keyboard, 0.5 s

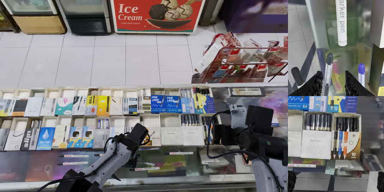R 311 710 243, -4 88 47, 100 2 4, 94. L -50 902 187, -1 100 6, 8 -6 99, 28. Camera 934, 1 88 48, 100 -1 0

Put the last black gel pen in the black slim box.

L> a4 f15 s6 k3 j2 x1
